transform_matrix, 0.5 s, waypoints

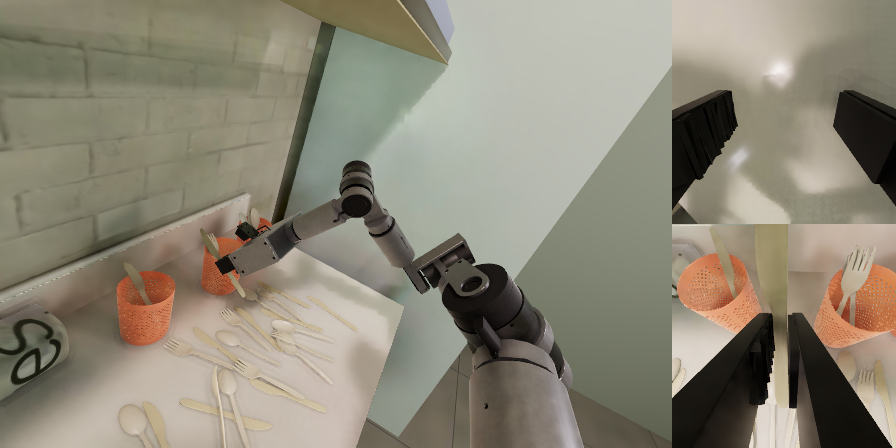R 649 -347 161, 59 28 -76, 39 -92 -4, 10. L 409 448 41, -27 3 -96, 96 -5 -27, 72. Base. Head -50 36. Camera 238 -31 575, 48 -75 -46, -70 -64 30
right matrix: 0.707 0.388 0.592 0.649 0.270 -0.921 0.281 -0.347 0.654 -0.039 -0.756 0.161; gripper: 0.010
left matrix: 0.057 0.961 -0.269 0.409 0.998 -0.052 0.026 0.448 0.011 -0.270 -0.963 0.041; gripper: 0.072
base: 0.000 0.000 0.000
head: -0.873 0.628

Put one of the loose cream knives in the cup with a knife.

right matrix: 0.474 0.541 0.695 0.705 0.314 -0.841 0.440 -0.226 0.823 0.010 -0.568 0.197; gripper: 0.007
left gripper: 0.071
base: 0.000 0.000 0.001
